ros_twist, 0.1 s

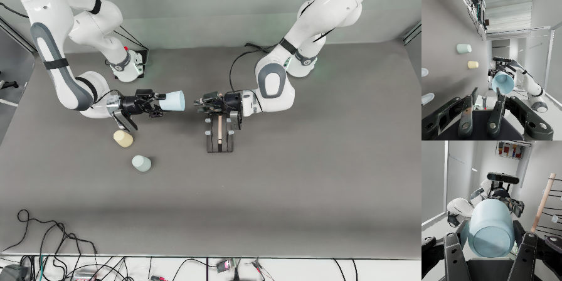R 421 -159 324, 0 100 9, 18 9 -98, 63. L 417 -44 291, -3 -98 -18, 0 -18 98, 47. Camera 802 33 940, -34 -4 -94, 0 100 -4

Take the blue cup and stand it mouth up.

right_twist: {linear: {x: 0.000, y: 0.000, z: 0.000}, angular: {x: 0.00, y: 0.00, z: 0.00}}
right_gripper: {position: 0.023}
left_twist: {linear: {x: 0.001, y: -0.056, z: -0.004}, angular: {x: -0.24, y: -0.01, z: 0.05}}
left_gripper: {position: 0.047}
